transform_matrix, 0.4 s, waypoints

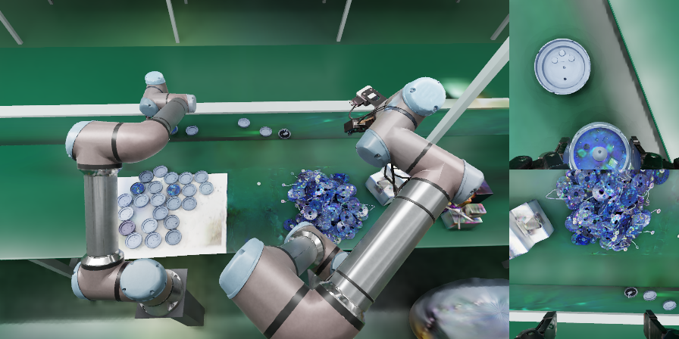R 369 -368 434, 50 -3 -87, 0 100 -3, 88. L 777 376 18, -1 0 -100, -93 36 1, 64. Camera -198 -4 1062, 56 -3 -83, -3 -100 1
right matrix: -0.868 0.000 0.496 0.369 -0.015 1.000 -0.026 -0.368 -0.496 -0.030 -0.868 0.434; gripper: 0.088
left matrix: -0.363 -0.932 -0.007 0.777 -0.932 0.363 0.000 0.376 0.002 0.006 -1.000 0.018; gripper: 0.064

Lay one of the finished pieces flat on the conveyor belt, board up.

left matrix: -0.362 -0.932 -0.006 0.777 -0.932 0.362 0.000 0.376 0.002 0.006 -1.000 0.004; gripper: 0.048
